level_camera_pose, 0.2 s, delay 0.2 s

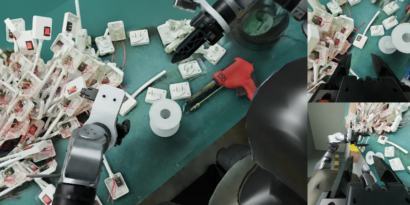R 37 607 303, -72 35 -60, 4 88 47, 46. L -86 711 216, 16 83 53, 95 2 -32, 48. Camera 770, -1 94 33, 100 1 0
R509652326428535440504588547046 L478678304516583553595502468048

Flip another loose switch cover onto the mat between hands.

L480677310525585546587502450048
